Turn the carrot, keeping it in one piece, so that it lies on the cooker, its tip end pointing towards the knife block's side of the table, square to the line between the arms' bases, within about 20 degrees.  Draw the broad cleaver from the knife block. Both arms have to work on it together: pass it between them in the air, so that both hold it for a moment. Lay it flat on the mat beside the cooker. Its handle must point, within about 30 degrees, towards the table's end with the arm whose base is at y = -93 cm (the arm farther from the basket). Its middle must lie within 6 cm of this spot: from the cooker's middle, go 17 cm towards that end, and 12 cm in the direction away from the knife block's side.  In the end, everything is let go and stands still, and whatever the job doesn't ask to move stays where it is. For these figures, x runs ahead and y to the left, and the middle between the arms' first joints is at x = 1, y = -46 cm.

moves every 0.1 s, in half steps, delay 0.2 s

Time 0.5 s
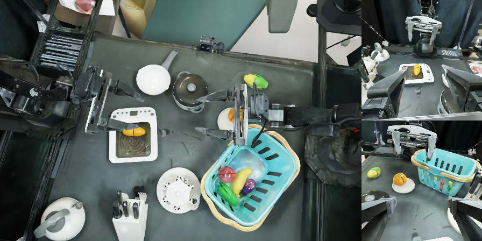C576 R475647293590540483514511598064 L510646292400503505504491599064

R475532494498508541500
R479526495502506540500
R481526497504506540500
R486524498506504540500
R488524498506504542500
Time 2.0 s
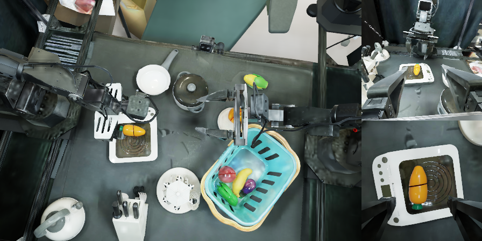C576 R461672292520597488507510599064 L510646292400503505504491599064

R503500493508502511500
R505498495508502511500
R505500495510500513500
R503504495512500516500
R505500493510502513500
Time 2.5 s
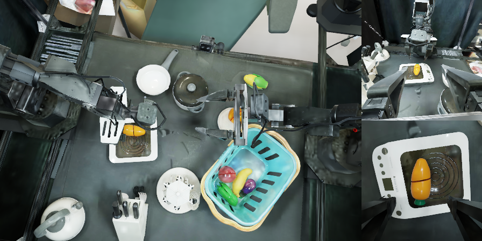C576 R460675292505600496507503600064 L510646292400503505504491599064

R505496495505502505500
R507492495
R507490493
R507490495
R507490495
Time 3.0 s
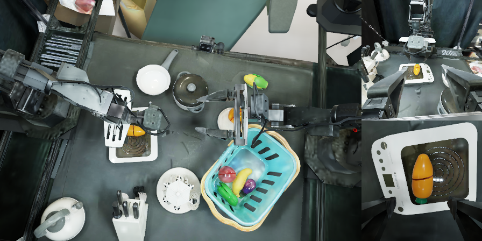C576 R460676292498600501508499600064 L510646293400503505504491599064

R507490495
R507490495
R509488495
R505490495
R504494497
R502494498
R504494497
R504494497
R504494497
R504494497
R502496498
R502496498
R502496498
R502496498
R502496500
R502496500
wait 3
R502516500
R506536501
R502536502
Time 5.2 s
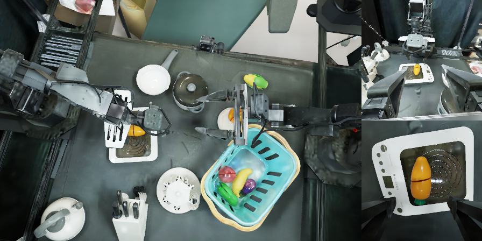C576 R461675291500600500508500600064 L510646293400503505504491599064

R495542505
R489544506503500506500
R489544506503500506500
R489540506
R491532505
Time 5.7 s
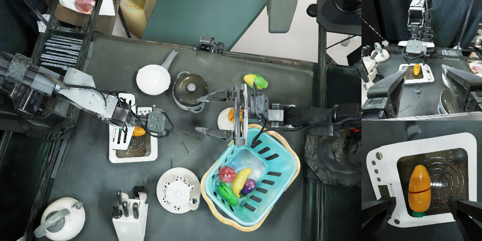C576 R463681290502600500508499600064 L510646293400503505504491599064

R489530506
R487530506
R487530506
R487530506
R487528506
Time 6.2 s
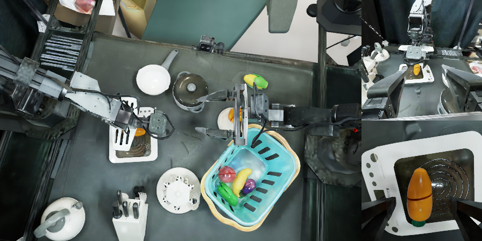C576 R463686290502600501509499600064 L510646293400503505504491599064

R487522506
R487516506
R485514506
R487512506
R487512506
